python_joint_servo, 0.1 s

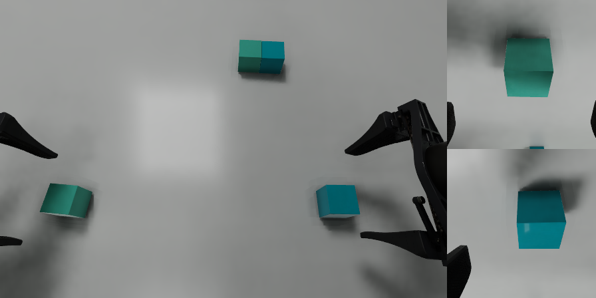R joints 7 55 -50 27 54 83, 245 -200 283, 52 45 -73, -83 4 -56, 100. L joints 4 58 -54 -31 67 -65, 237 217 294, 43 -47 -77, 83 -11 54, 100. Camera 22 -26 495, 84 1 -55, 0 -100 -2
right.servo_j([0.117, 0.961, -0.867, 0.463, 0.937, 1.451])
right.gripper.move(0.100)
left.servo_j([0.066, 1.009, -0.951, -0.542, 1.161, -1.129])
left.gripper.move(0.100)

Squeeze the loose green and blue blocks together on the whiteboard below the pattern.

right.servo_j([0.118, 0.965, -0.859, 0.471, 0.924, 1.442])
left.servo_j([0.058, 1.010, -0.943, -0.555, 1.141, -1.124])
